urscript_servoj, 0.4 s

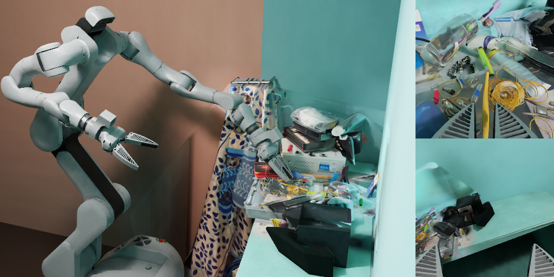R joints -123 15 13 -167 19 -30 11, 344 -265 301, 92 1 -38, -10 -96 -28, 119. L joints 8 24 40 -60 -45 42 5, 775 174 99, 68 -18 -71, -25 -97 1, 25. Camera 1074 -1599 916, -33 88 -34, 94 35 0
servoj([-2.1470, 0.2666, 0.2222, -2.9173, 0.3354, -0.5150, 0.1963]) # right
rq_move(3) # right
servoj([0.1404, 0.4146, 0.6971, -1.0537, -0.7856, 0.7247, 0.0852]) # left
rq_move(202) # left

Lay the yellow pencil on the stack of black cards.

servoj([0.1102, 0.3660, 0.7195, -0.9430, -0.7558, 0.6701, 0.0576]) # left
rq_move(214) # left
